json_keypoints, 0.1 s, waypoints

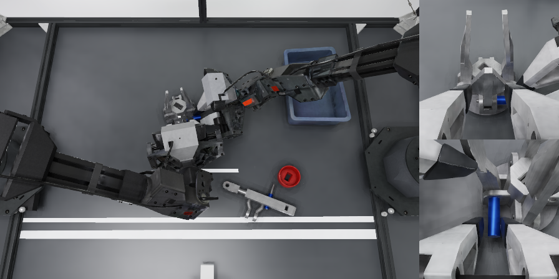R 131 22 28, -10 75 -65, 97 21 10, 15. L 97 56 90, 88 18 -44, 20 -98 0, 30. Camera -130 -14 704, 29 1 -96, 0 -100 -1
{"right": {"points": [142.8, -68.1, 106.6, 114.2, 18.3, 26.4, 148.2, 25.7, 29.9]}, "left": {"points": [-8.5, 35.2, 143.1, 102.2, 31.9, 90.5, 92.4, 80.6, 90.4]}}

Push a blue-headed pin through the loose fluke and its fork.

{"right": {"points": [146.6, -87.5, 121.9, 118.7, -1.3, 41.3, 152.1, 6.0, 44.9]}, "left": {"points": [0.6, 36.8, 152.1, 104.2, 47.4, 91.6, 100.2, 67.4, 91.7]}}
